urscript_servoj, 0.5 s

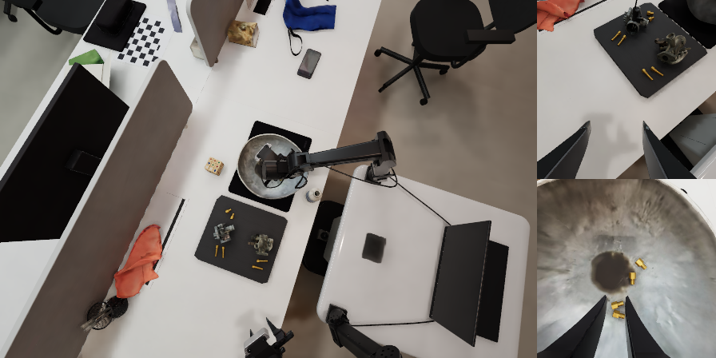R joints 25 114 97 -55 21 42, 431 -166 99, 38 -20 -90, -34 -94 6, 23. L joints 37 77 65 -61 40 67, 286 377 168, 54 -39 -74, -58 -81 0, 59. Camera 378 61 967, 6 -19 -98, -94 -34 1
servoj([0.4336, 1.9852, 1.6867, -0.9636, 0.3615, 0.7302]) # right
rq_move(187) # right
servoj([0.6373, 1.3355, 1.1381, -1.0700, 0.7005, 1.1617]) # left
rq_move(82) # left

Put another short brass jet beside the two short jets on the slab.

servoj([0.4087, 2.0087, 1.5966, -0.8906, 0.3866, 0.8228]) # right
rq_move(189) # right
rq_move(80) # left
